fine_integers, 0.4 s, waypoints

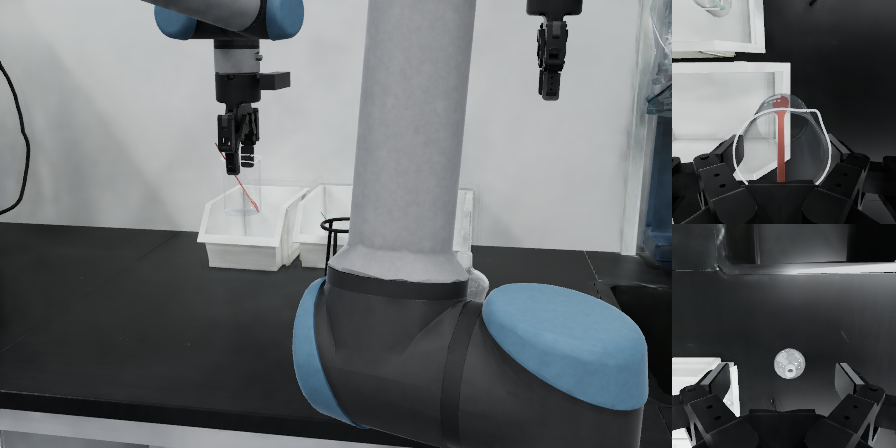R 585 -328 325, 0 0 -100, -100 3 0, 85. L 685 161 189, 0 0 -100, -100 5 0, 65. Camera -535 -212 411, 95 16 -25, 17 -99 0
58526,-32778,32475,21864,-22522,-42,8470,68479,16114,18946,21638,-22748,-63,6468

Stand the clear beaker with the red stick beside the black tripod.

58528,-32770,32459,21863,-22522,-52,8491,65643,15909,21146,21642,-22755,-41,2478
